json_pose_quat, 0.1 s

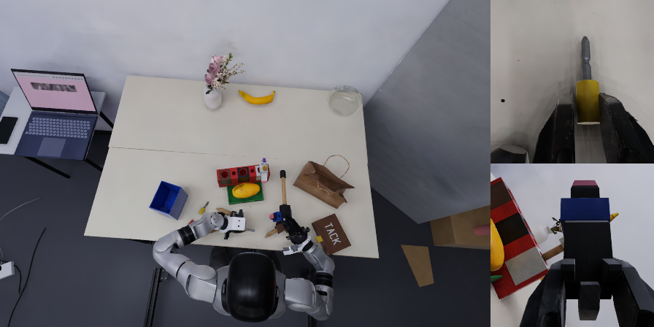R 230 -118 145, 67 68 31, 7 -47 88, 26. L 199 37 16, -3 -67 -74, -100 2 2, 14. Camera 66 27 1124, 35 2 -93, 8 -100 1
{"right": {"position": [0.230, -0.118, 0.145], "rotation": [0.155, 0.323, 0.491, 0.794], "gripper": 0.026}, "left": {"position": [0.199, 0.037, 0.016], "rotation": [0.262, 0.655, -0.666, 0.243], "gripper": 0.014}}

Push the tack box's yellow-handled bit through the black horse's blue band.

{"right": {"position": [0.232, -0.117, 0.146], "rotation": [0.155, 0.326, 0.487, 0.795], "gripper": 0.000}, "left": {"position": [0.199, 0.037, 0.020], "gripper": 0.000}}
